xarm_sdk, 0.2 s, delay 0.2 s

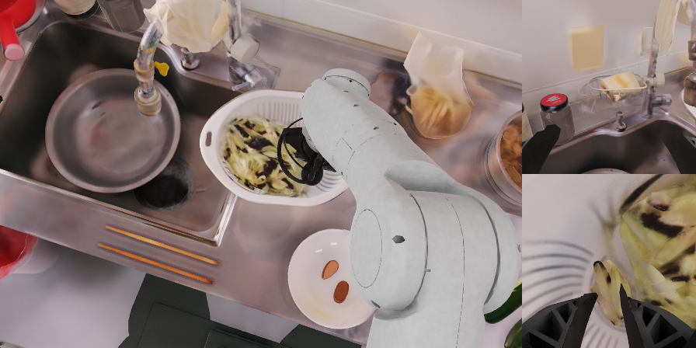R 466 -41 68, -1 1 -100, 6 100 1, 23. L 365 499 281, 83 -49 -26, -51 -86 -1, 82. Camera 173 -25 937, 27 9 -96, 31 -95 0
right.set_servo_cartesian([466.1, -41.3, 68.1, 179.6, -0.4, 176.4])
right.set_gripper_position(242)
left.set_servo_cartesian([364.7, 499.3, 280.6, -178.8, -74.8, -31.8])
left.set_gripper_position(850)

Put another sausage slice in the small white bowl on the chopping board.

right.set_servo_cartesian([420.2, -65.7, 131.1, 179.7, 0.0, 174.0])
right.set_gripper_position(355)
